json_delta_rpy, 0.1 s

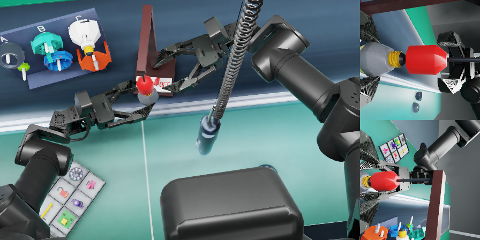R 476 60 245, -23 91 -35, 97 24 0, 61. L 468 92 143, 30 -93 -19, -95 -31 -2, 54. Camera 69 50 1217, 29 -3 -96, -11 -99 0

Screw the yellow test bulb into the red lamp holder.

{"right": {"position": {"x": -1.8, "y": 8.5, "z": -3.4}, "rotation": {"roll": 0.5, "pitch": -0.5, "yaw": 0.4}, "grip": 0.63}, "left": {"position": {"x": -1.2, "y": 0.3, "z": 2.0}, "rotation": {"roll": -1.4, "pitch": -0.6, "yaw": 1.0}, "grip": 0.43}}
